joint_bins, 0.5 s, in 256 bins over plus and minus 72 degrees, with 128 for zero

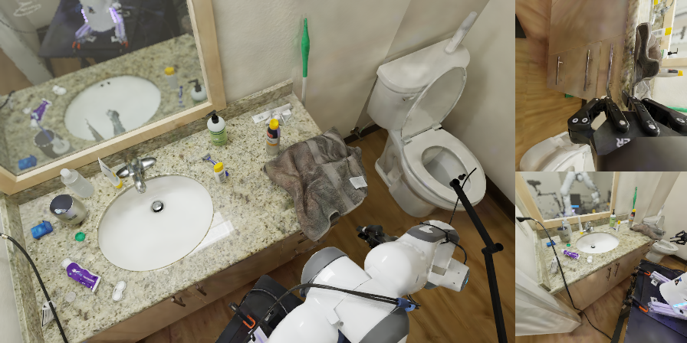R joints -91 40 -23 -106 70 100 -52, 586 -25 2, 10 82 -57, 17 55 82, 30. Camera 99 64 1143, 37 27 -89, 59 -81 -1

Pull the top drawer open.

120 149 139 141 138 116 121 87
